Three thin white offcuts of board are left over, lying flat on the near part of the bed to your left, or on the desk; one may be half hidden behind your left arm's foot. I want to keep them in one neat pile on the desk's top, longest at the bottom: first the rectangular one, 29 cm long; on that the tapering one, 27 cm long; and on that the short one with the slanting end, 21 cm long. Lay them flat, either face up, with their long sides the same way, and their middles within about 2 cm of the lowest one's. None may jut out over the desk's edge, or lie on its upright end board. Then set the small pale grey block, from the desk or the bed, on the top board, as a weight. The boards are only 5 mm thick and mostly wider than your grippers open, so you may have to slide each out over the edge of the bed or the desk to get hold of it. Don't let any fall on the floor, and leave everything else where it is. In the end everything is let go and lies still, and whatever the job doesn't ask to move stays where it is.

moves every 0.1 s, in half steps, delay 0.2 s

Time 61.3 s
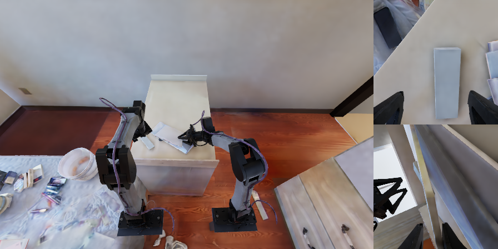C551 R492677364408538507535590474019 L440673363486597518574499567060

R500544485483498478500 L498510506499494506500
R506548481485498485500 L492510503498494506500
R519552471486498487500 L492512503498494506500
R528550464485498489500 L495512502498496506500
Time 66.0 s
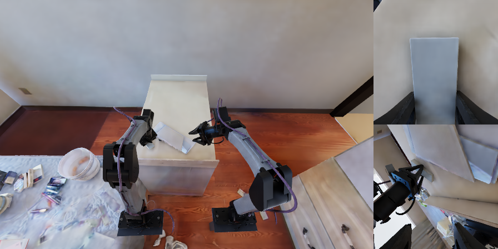C551 R509653353421559516546575453039 L444687364483597517573501568034

L504466480492496499490
L510444482492496499490
L522426501500498500490
L532424518506502501490
L526450511
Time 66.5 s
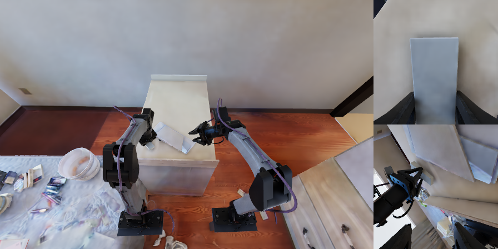C551 R509653353421559516546575453039 L445684362483597515572502569034

L511474500
L497492492
L494496493
L494494498
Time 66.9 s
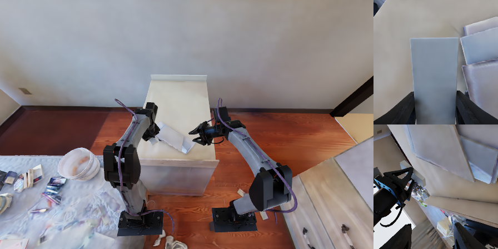C551 R509653353421559516546575453039 L450676365484597519574499568034

L494494499
L495494502
L495496502
L496498500
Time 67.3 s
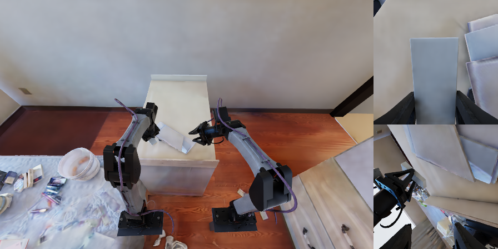C551 R509653353421559516546575453039 L450676364484597517574500568034

L496500500
hold
hold
hold
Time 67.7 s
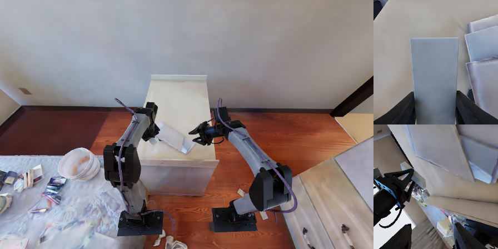C551 R509653353421559516546575453039 L450676364483597517574501568034

hold
L523498501498486499490
L548498501498472499490
L582498507496466500490
L611498506496466500490
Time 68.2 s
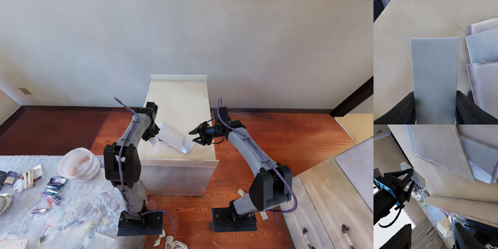C551 R509653353421559516546575453039 L450675365482597517571501570034

L615498512496468500490
L605498510495470502490
L588506514497476501490
L575514513499480502490
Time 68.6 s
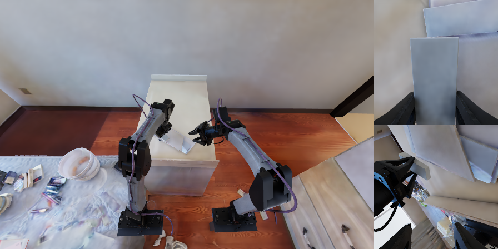C551 R509653353421559516546575453039 L468674370481597515562500578034

L548528505499488502490
L525538502499494502490
L507536494
L501534494497498503490
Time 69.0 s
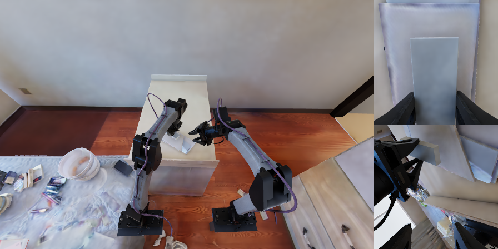C551 R509653353421559516546575453039 L481676374480597515556498583034

L501526494
L502522496
L499524491
L498522488497502503490
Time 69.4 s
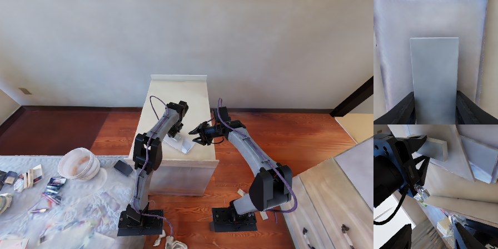C551 R509653353421559516546575453039 L481680374479597515556499583034

L499514491
L501506494
L501504492
L501504492
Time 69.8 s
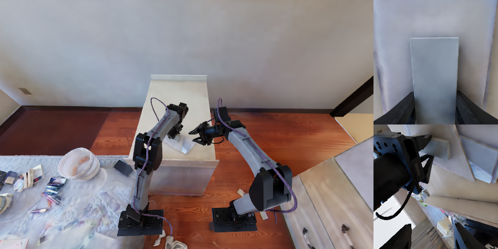C551 R509653353421559516546575453039 L481683373479597513555501583034

L501504492
L499504493
L499506493
L498504495
L498504495
L496504494
L496504494
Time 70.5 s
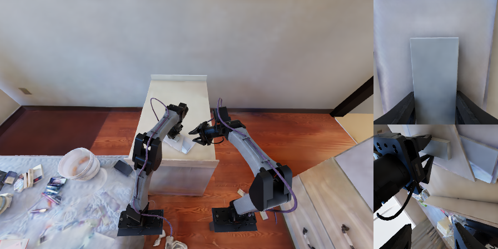C551 R509653353421559516546575453039 L481683373479597514555500583034

L498504495497500501526
L498504495497500501526
L498504495497500501524
hold
